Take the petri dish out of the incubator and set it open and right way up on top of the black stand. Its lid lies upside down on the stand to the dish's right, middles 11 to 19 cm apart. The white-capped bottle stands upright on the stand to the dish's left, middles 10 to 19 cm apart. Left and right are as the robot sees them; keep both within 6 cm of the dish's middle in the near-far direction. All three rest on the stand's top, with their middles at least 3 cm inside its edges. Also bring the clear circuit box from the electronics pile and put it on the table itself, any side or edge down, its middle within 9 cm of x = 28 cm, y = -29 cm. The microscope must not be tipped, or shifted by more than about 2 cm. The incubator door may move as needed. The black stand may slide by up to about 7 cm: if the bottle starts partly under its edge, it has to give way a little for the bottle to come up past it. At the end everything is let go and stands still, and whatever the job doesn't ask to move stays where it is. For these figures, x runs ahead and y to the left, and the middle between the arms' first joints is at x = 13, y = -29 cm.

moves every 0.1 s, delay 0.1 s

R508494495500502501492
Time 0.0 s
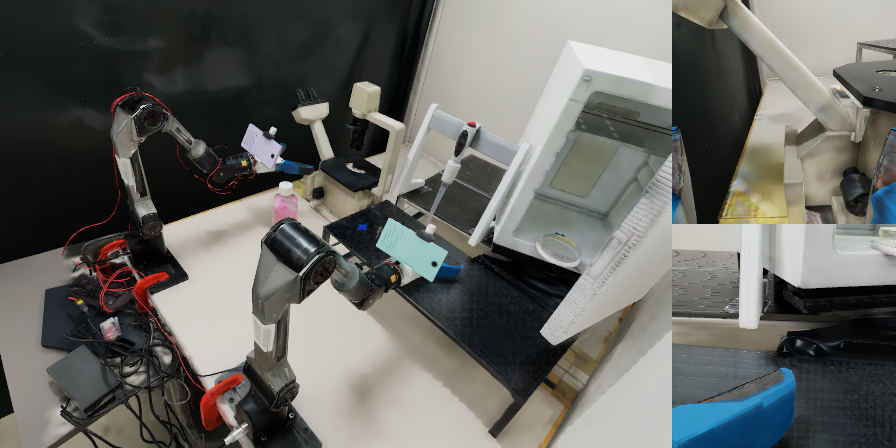C537 R583651431574504567567498426139 L490655538572511569568510428139

R516488490500504503492
R525480484500506504488
R531470481501508504491
R532465480501508503500
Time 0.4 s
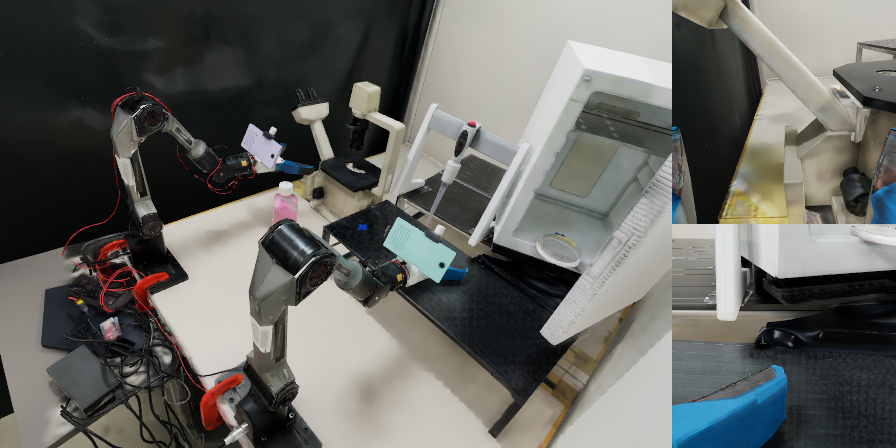C537 R588651428577510563563499423125 L490655538572511569568510428139

R531466480500508503500
R532468479500508503500
R532468479500508503500
R533468479500508503500
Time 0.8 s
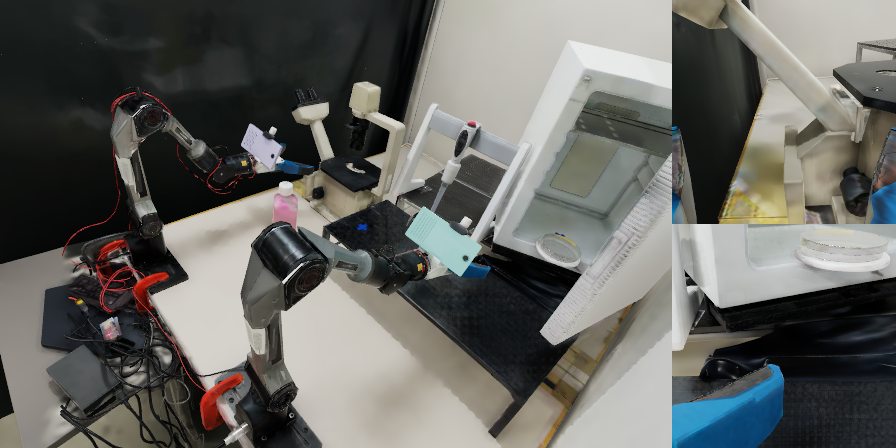C537 R598644422582514556556501417123 L490655538572511569568510428139

R533468479500508502500
R533469480500508502490
R534472480500507503490
R536477481499507503495
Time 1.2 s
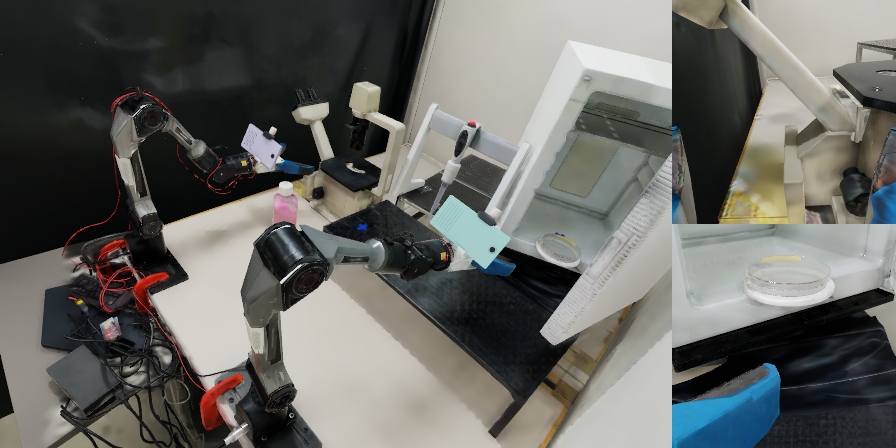C537 R609634416586517549549502413116 L490655538572511569568510428139

R538480482499507503500
R526486488498504502500
R524489491498504501500
R524490493499503501500
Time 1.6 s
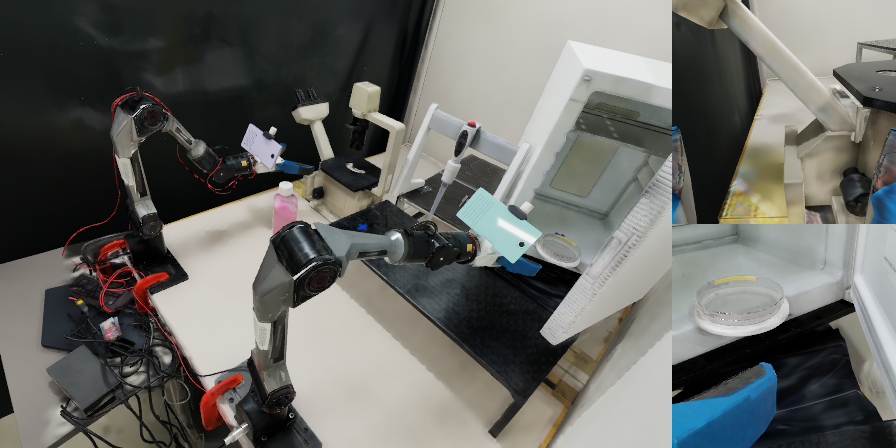C537 R619630412588521543543503410114 L490655538572511569568510428139

R526490493499503500500
R518491494
R515492496
R515493497501502499500
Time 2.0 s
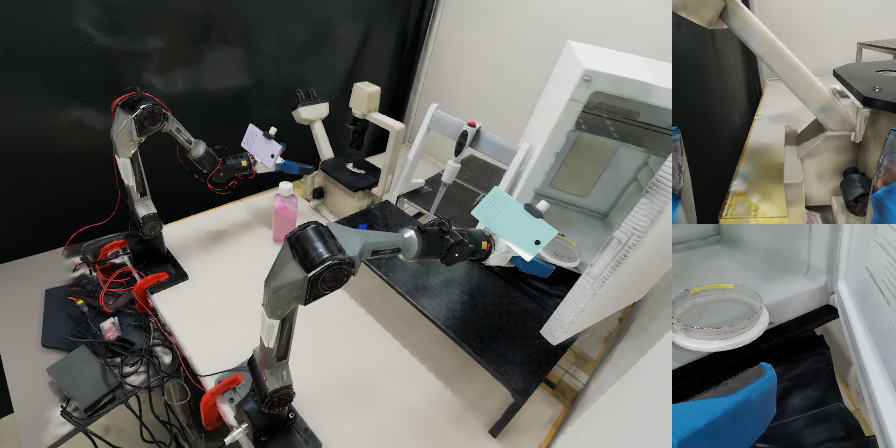C537 R626629411589523540541502409114 L490655538572511569568510428139

R515493498
R514494498
R512494498
R512493498
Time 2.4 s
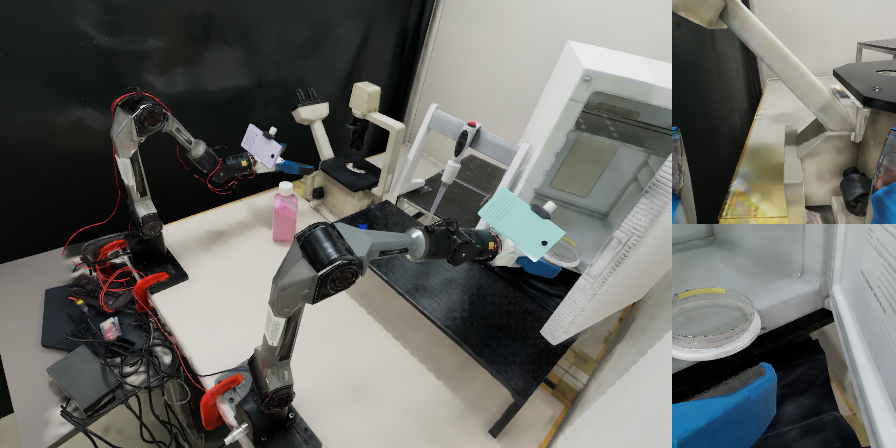C537 R630629411589523540540502408114 L490655538572511569568510428139

R512493498
R511492497501501498500
R508492497
R505492497
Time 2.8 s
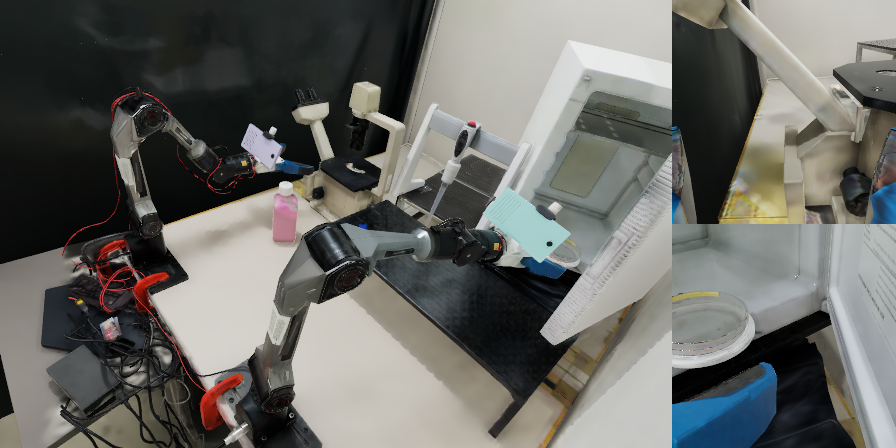C537 R633630411589523539540503408114 L490655538572511569568510428139

R504491497
R503490497
R503490497
R503490497
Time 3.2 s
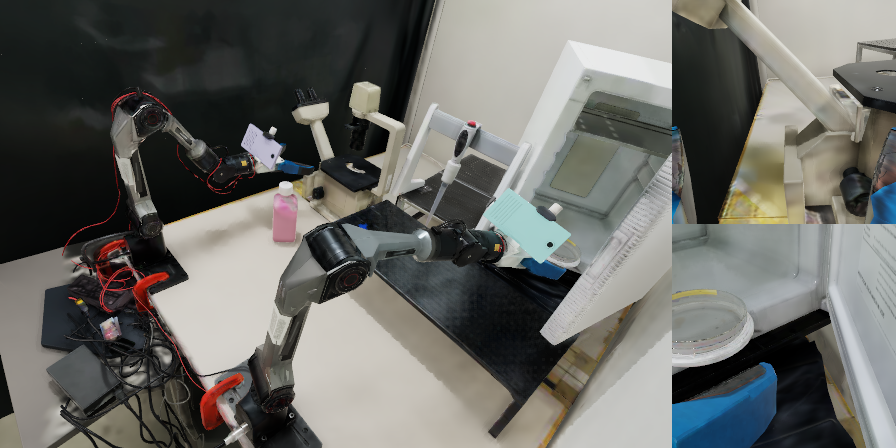C537 R633630411589523539540503408114 L490655538572511569568510428139

R503491497
R502493498
R501495499
R500497500
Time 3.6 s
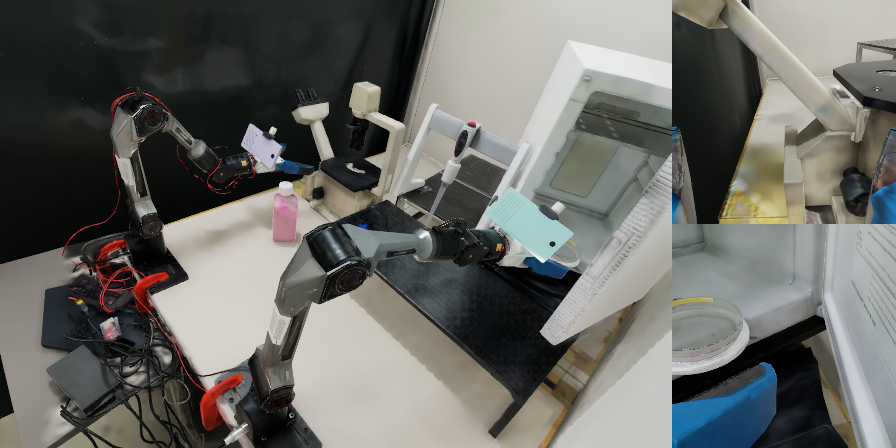C537 R634629411590522539539503408114 L490655538572511569568510428139

R500497500
R500498500
R500498500
hold
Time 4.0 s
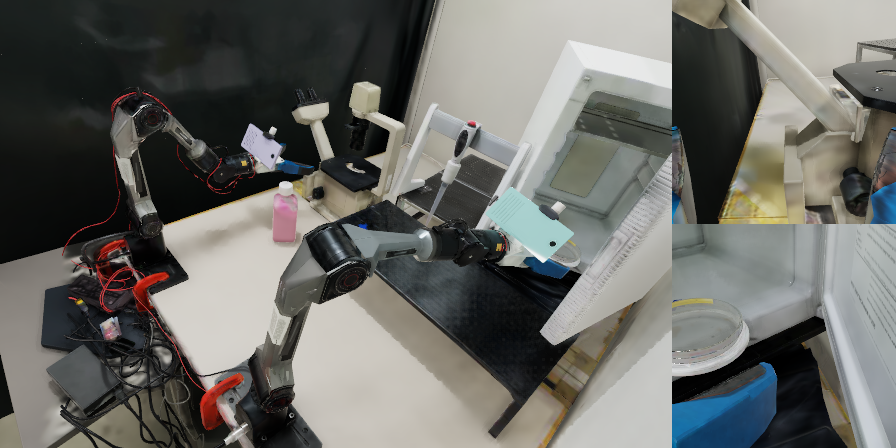C537 R634628411590522539539503408114 L490655538572511569568510428139

hold
hold
R511503502500501499506
R521507505501501498506
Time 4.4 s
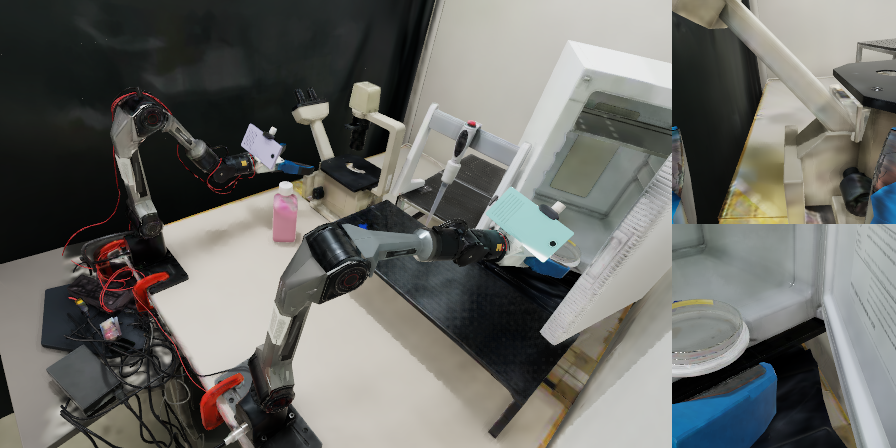C537 R634628411590521539539503408115 L490655538572511569568510428139

R531512510502501497510
R534519514502501497507
R531520520502500497500
R525518523502499497500
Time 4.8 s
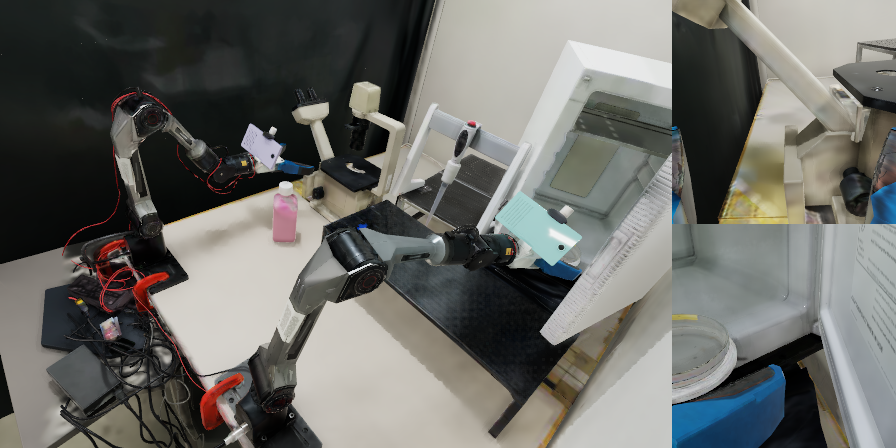C537 R644631414591517538538503408125 L490655538572511569568510428139

R514511519501498498500
R508507516501498498500
R506505515
R505504513
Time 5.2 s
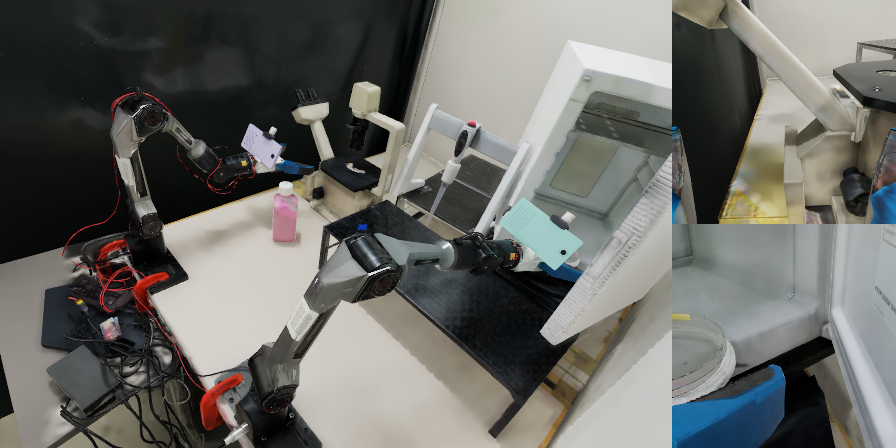C537 R649635418591514539539503408125 L490655538572511569568510428139

R504506511500499499500
R502507509
R501505507
R500504506
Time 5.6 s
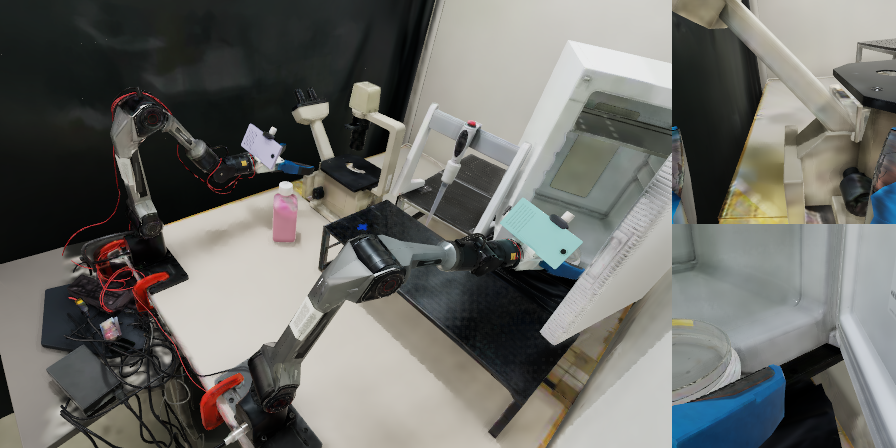C537 R651635420591513539539503408125 L490655538572511569568510428139

R500505506
R499505506500499500460
R499505505500499501460
R498506505500499501460
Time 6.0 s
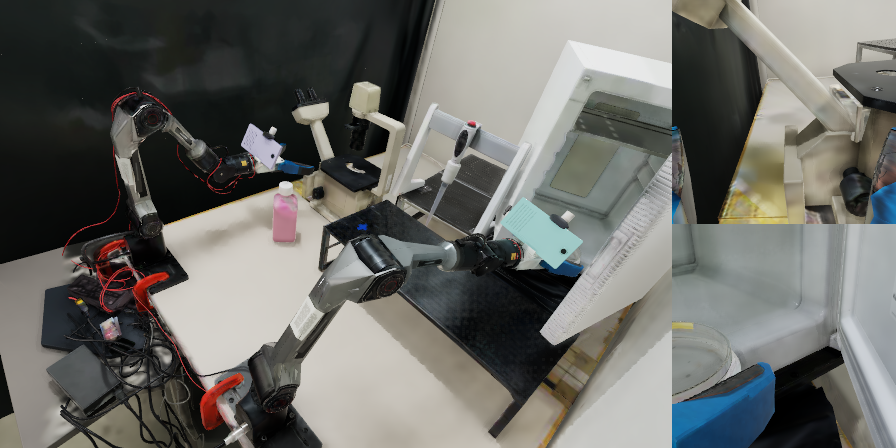C537 R651635421591512539539503408103 L490655538572511569568510428139

R498507505499499501465
R498506504499499501466
R499506503499499501465
R499500502
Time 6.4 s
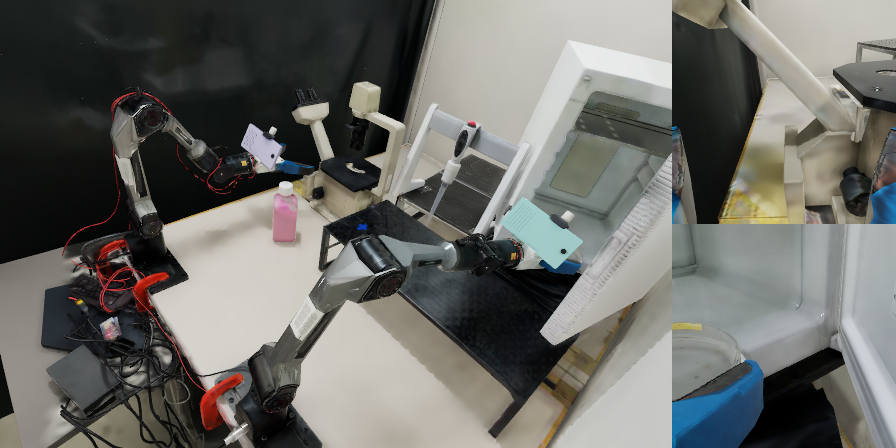C537 R651635421591512539539504408095 L490655538572511569568510428139

R499493501
R499487501
R498481500
R498482499
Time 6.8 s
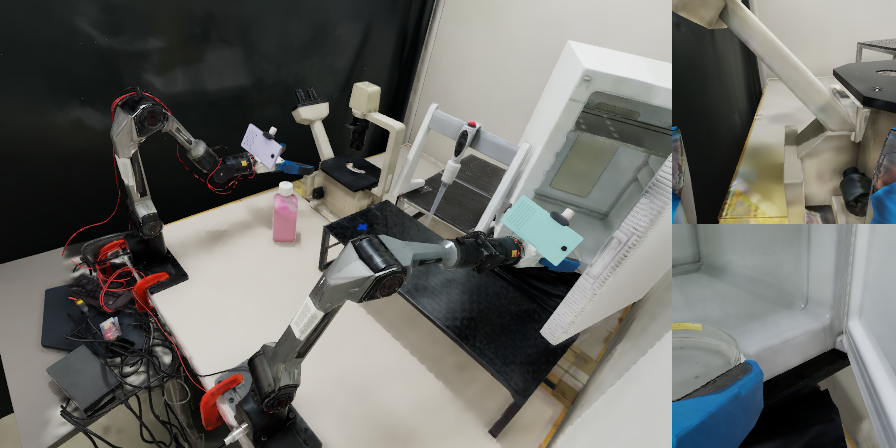C537 R651634422591513540540503409095 L490655538572511569568510428139

R499486498
R499488497
R499488498
R499487498
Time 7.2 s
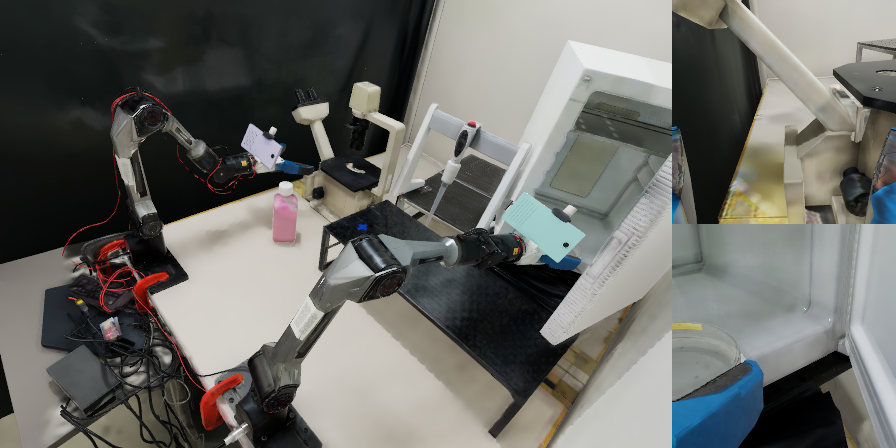C537 R651634423590514541541503409095 L490655538572511569568510428139

R499487498
R499489498
R499490498
R499492498
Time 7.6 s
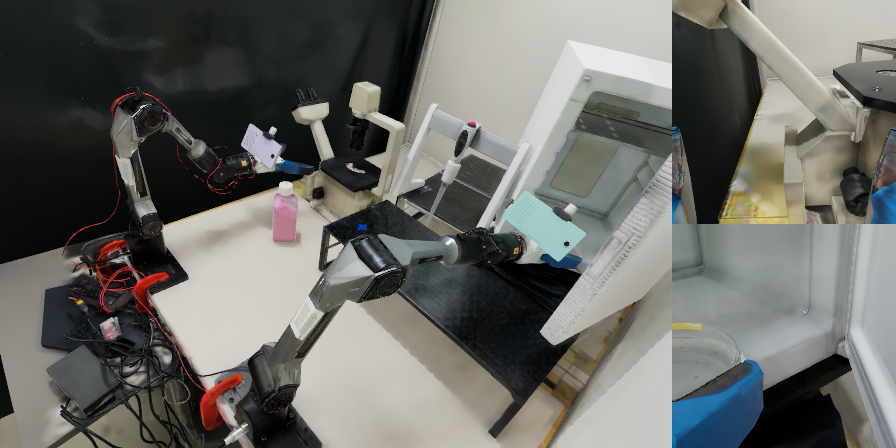C537 R651632423590514540540503409095 L490655538572511569568510428139

R500495498
R500498499
hold
hold
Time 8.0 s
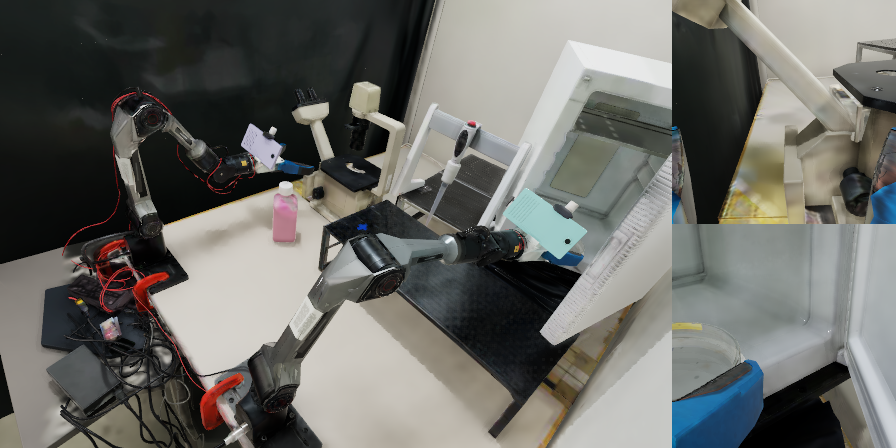C537 R651630422591513541540503409095 L490655538572511569568510428139

hold
hold
hold
R492497493
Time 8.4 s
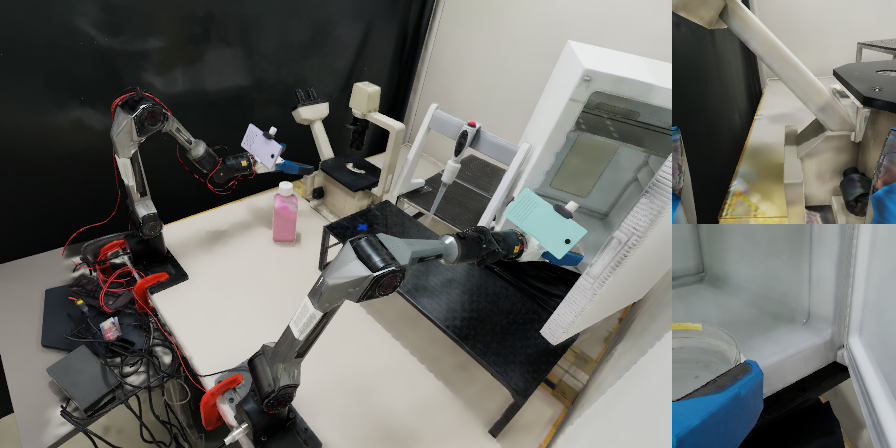C537 R651630422591513540540503409095 L490655538572511569568510428139

R483494486499502501490
R474494479
R469494475
R466496476
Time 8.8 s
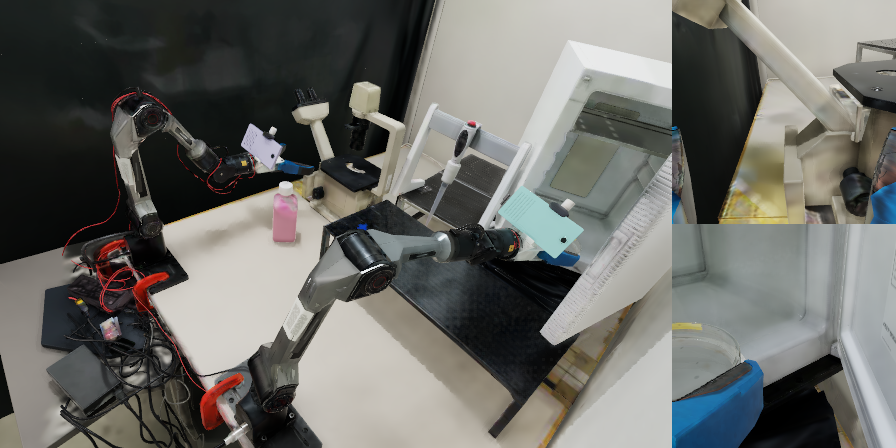C537 R644628418591514540540503408095 L490655538572511569568510428139

R464498479
R462501485500499499490
R460503490
R459505495500497499490
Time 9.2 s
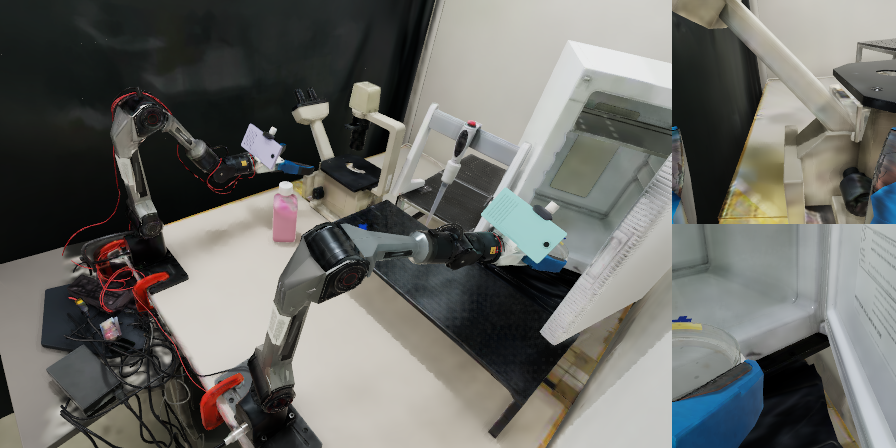C537 R632627411591515539539503408095 L490655538572511569568510428139

R458507499500496499490
R458509502501496499490
R457511504501495499490
R458513504500495498490
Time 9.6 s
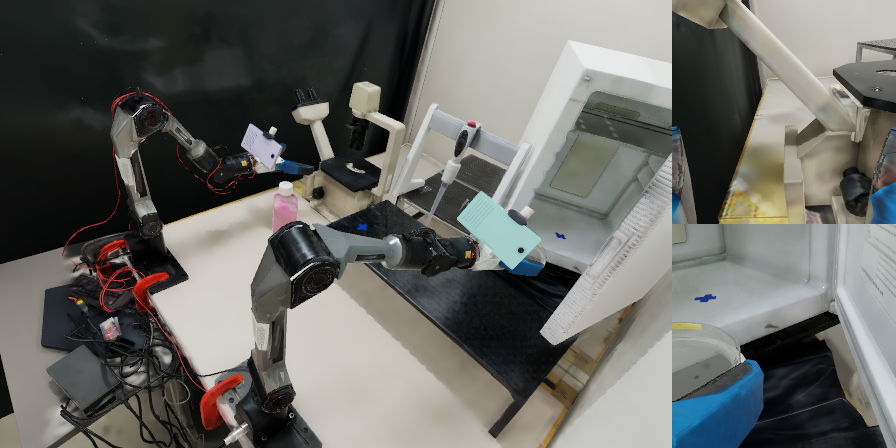C537 R618629409590515542541504409095 L490655538572511569568510428139

R458514505500494499490
R459515505500494499490
R459515506500494499490
R459516507500494498490
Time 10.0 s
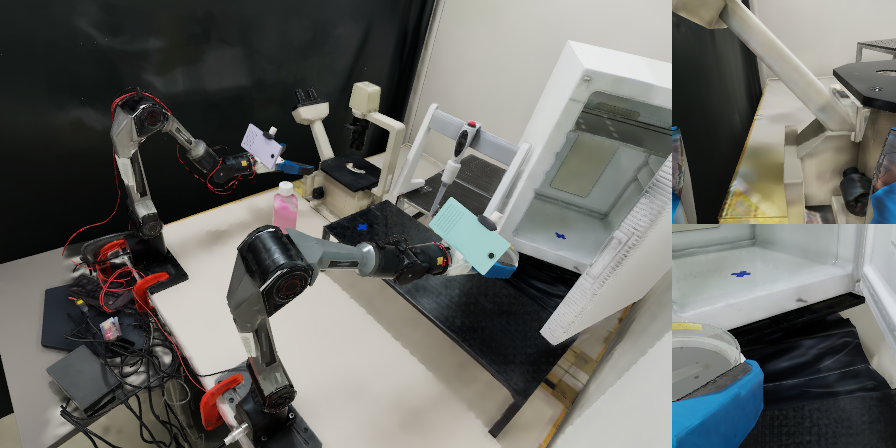C537 R604633410587514546546504411095 L490655538572511569568510428139

R459517506500493498490
R459518506500493498490
R459518506499493498490
R459518507499493498490
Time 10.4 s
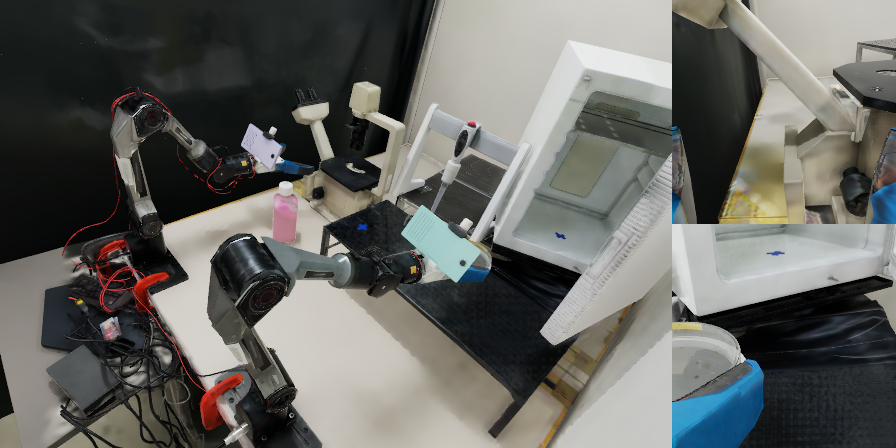C537 R591638411584514552552503415095 L490655538572511569568510428139

R459518507499493498490
R462521505499493498490
R466523504500494498490
R476518503500495499490
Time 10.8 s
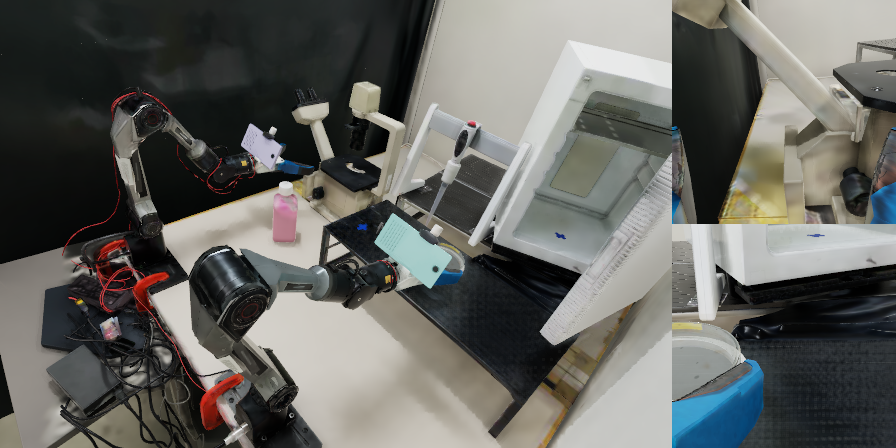C537 R577644412580513558559501419095 L490655538572511569568510428139

R485518502500497499490
R490518502
R493516503
R496518503
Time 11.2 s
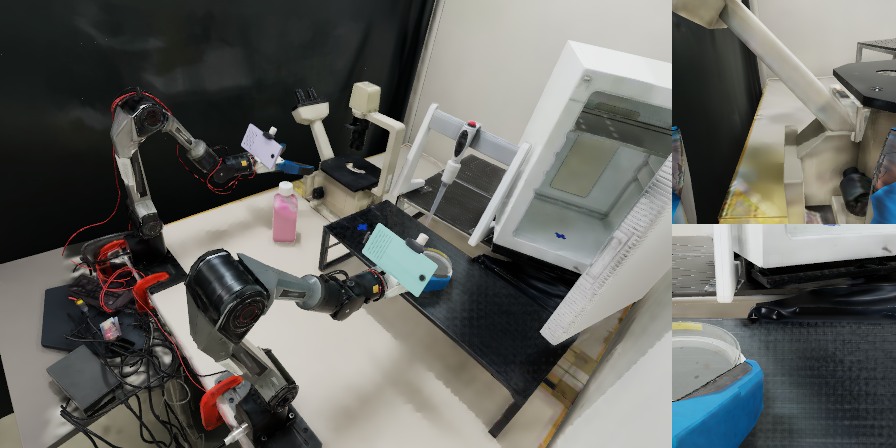C537 R573648412579511561561501421095 L490655538572511569568510428139

R498520502
R498518501
R498516501
R498514501
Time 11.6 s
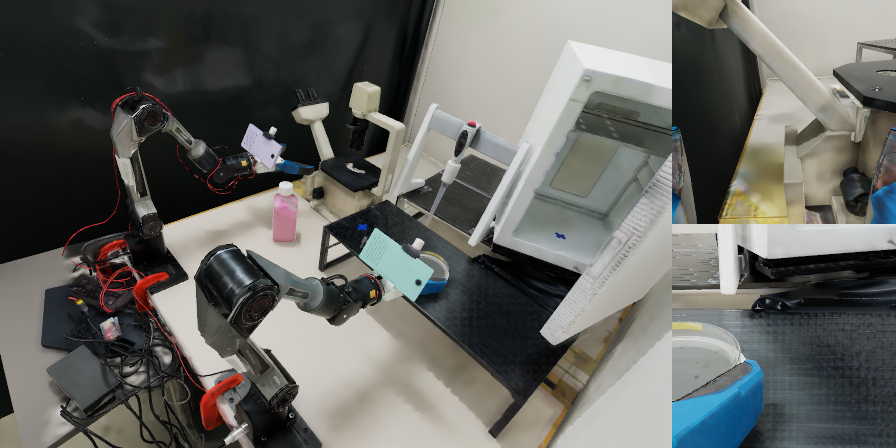C537 R572651413578511561561501421095 L490655538572511569568510428139

R498513501
R498512501499499501516
R498511501499499501516
R498510501499499501513
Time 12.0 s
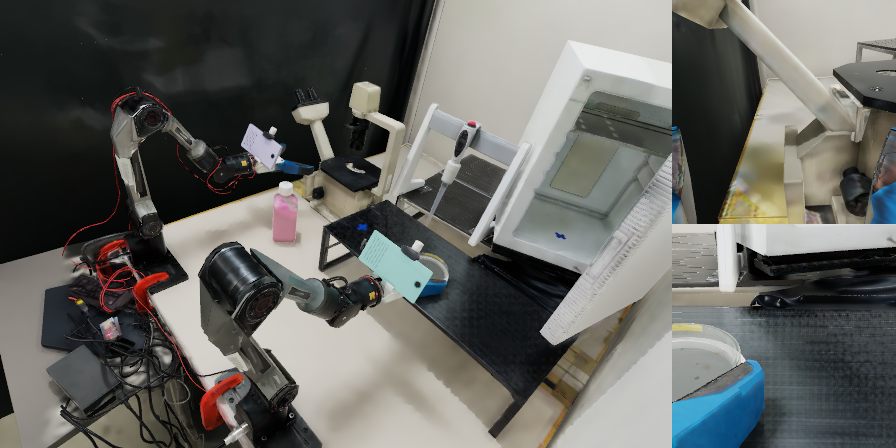C537 R572651413579510561561501421102 L490655538572511569568510428139

R497512501
R497513501498499502500
R497511501
R501500502501499498500
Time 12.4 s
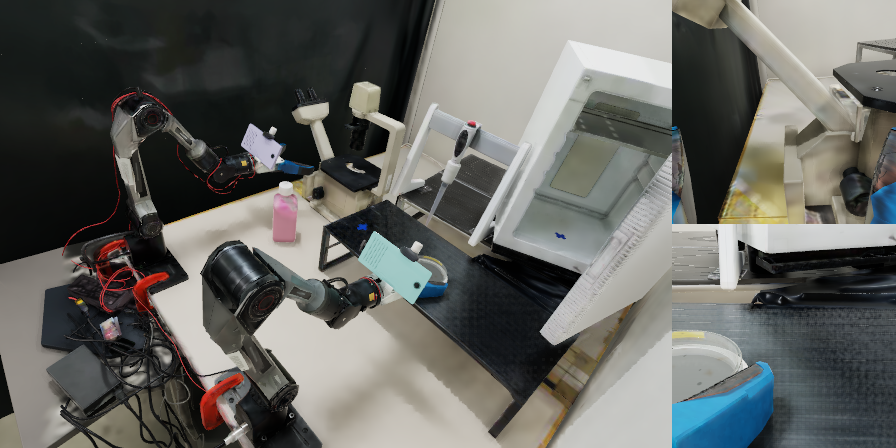C537 R572653413578511561561500421109 L490655538572511569568510428139

R503491504504499495500
R503489504504499495500
R502492502503500497500
R501497500
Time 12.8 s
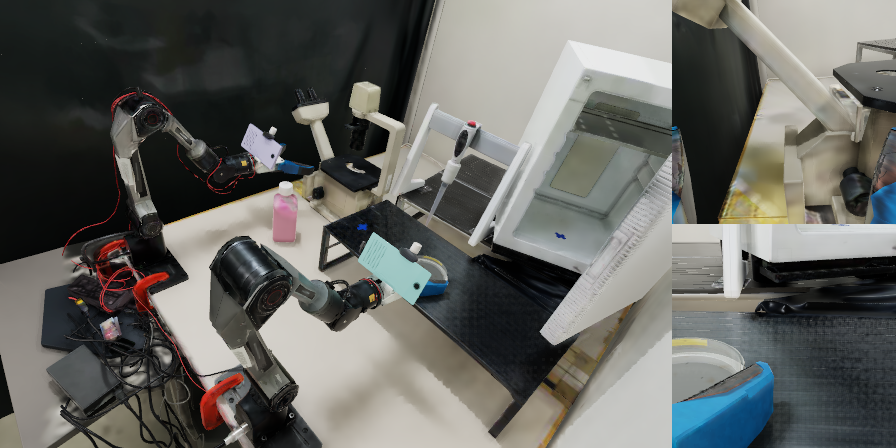C537 R572651414578506562562500422109 L490655538572511569568510428139

hold
hold
hold
R500500499500500500460
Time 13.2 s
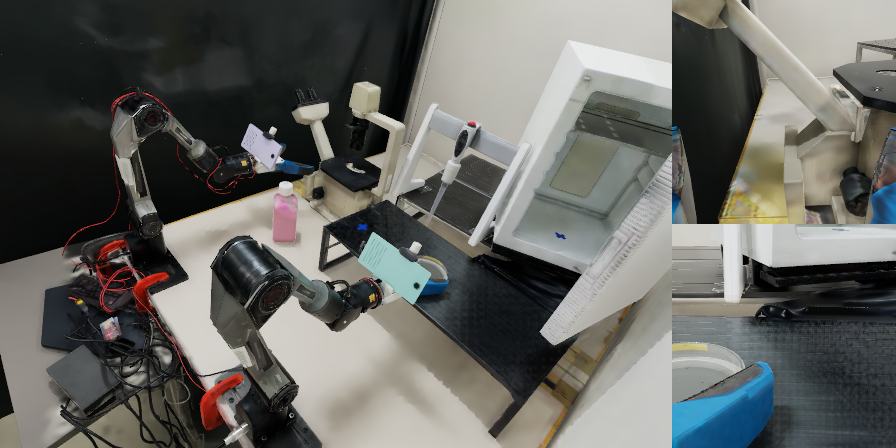C537 R573651414578505562562500422109 L490655538572511569568510428139

R500500499500500500460
R501500499500500500465
R501499500500500500474
R500499500500500500474
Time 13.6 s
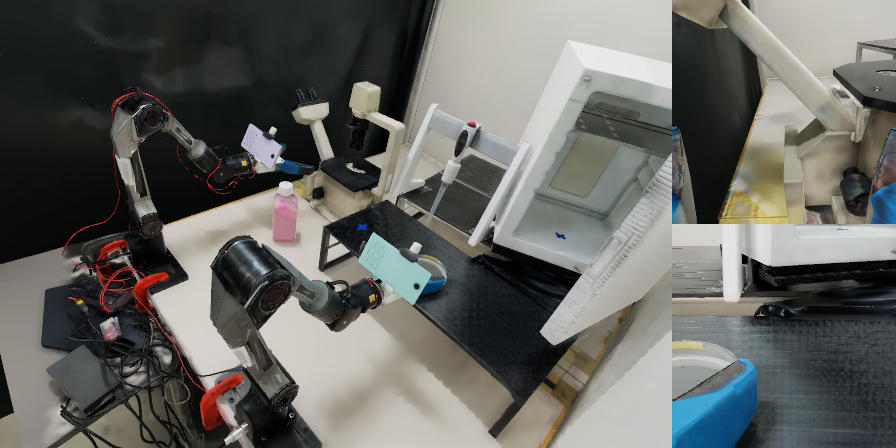C537 R573651414578506562562501422086 L490655538572511569568510428139

R500500501500500500474
R500493500
R500487501
R500480500
R500473501
R500478501
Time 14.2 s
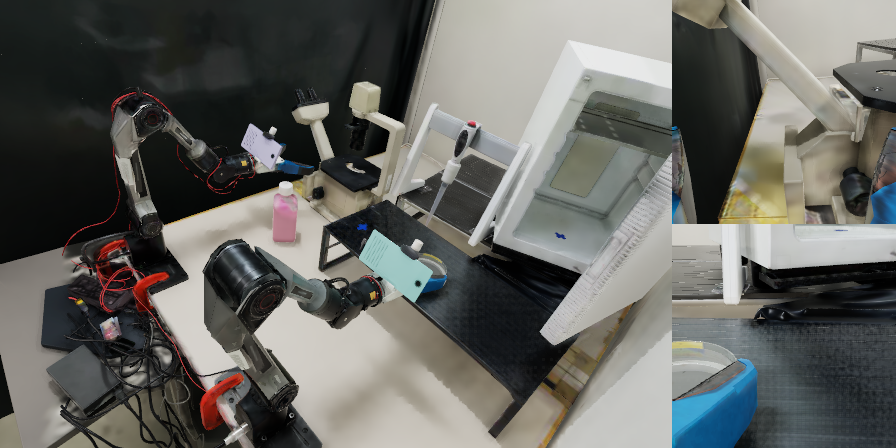C537 R573649414578506562562501422086 L490655538572511569568510428139

R500487500
R500493500
R500493500
R501493500
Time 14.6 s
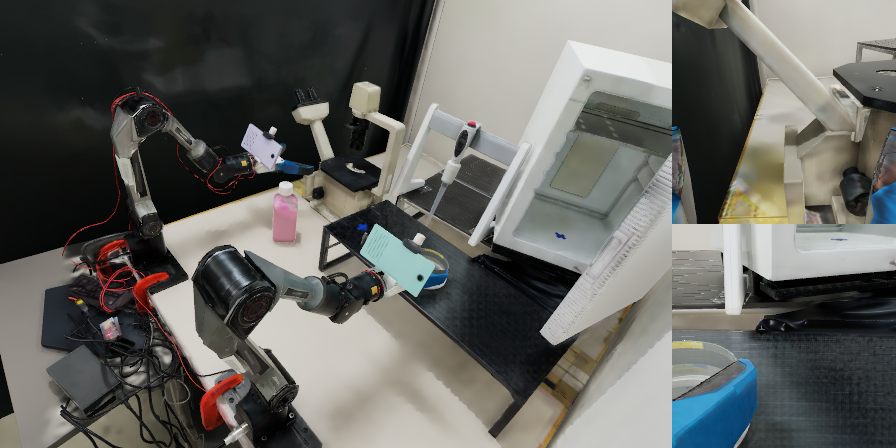C537 R572646414578507562562501422086 L490655538572511569568510428139

R501492500
R501493500
R501496500
hold
